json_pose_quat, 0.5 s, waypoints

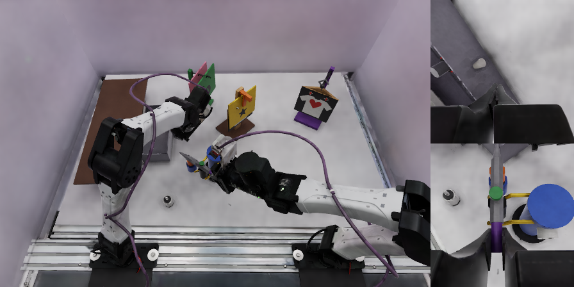R 201 32 146, 53 74 -41, 81 -58 0, 13. L 407 171 57, 46 24 -86, -48 -74 -46, 0. Camera -133 7 827, 54 2 -84, 1 -100 -3
{"right": {"position": [0.201, 0.032, 0.146], "rotation": [0.249, -0.748, -0.384, -0.481], "gripper": 0.013}, "left": {"position": [0.407, 0.171, 0.057], "rotation": [0.192, -0.915, 0.302, -0.186], "gripper": 0.000}}

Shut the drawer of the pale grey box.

{"right": {"position": [0.203, 0.032, 0.120], "rotation": [0.253, -0.742, -0.382, -0.489], "gripper": 0.000}, "left": {"position": [0.406, 0.220, 0.066], "rotation": [0.192, -0.909, 0.307, -0.205]}}
